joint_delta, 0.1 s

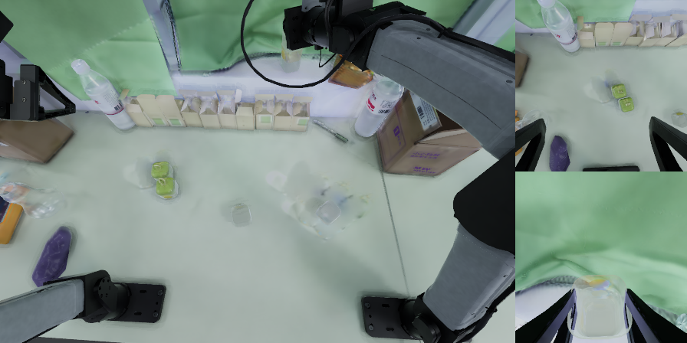R joints 26 119 109 -16 5 2, 562 -52 258, 85 31 -43, 35 -94 1, 45. L joints 12 76 97 -84 7 11, 270 350 303, 47 -2 -88, -1 -100 2, 98. Camera 51 1 548, 45 4 -89, 5 -100 -2

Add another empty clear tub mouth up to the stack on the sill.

R500500500500500500493 L500500500500500500501
